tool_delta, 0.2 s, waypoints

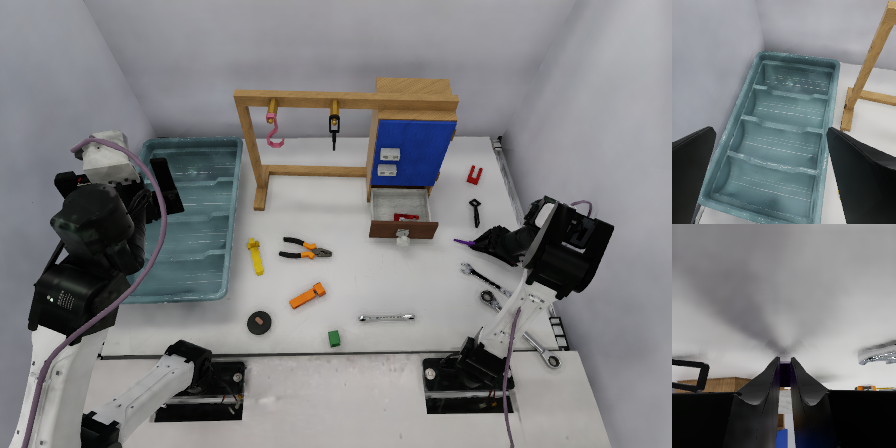R 400 928 509, -33 93 18, -46 1 -89, 9. L -328 507 392, -30 15 94, 95 8 29, 93. Camera 942, 1 85 53, 100 -1 0

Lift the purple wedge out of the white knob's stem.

R498501499499500500491 L500500500
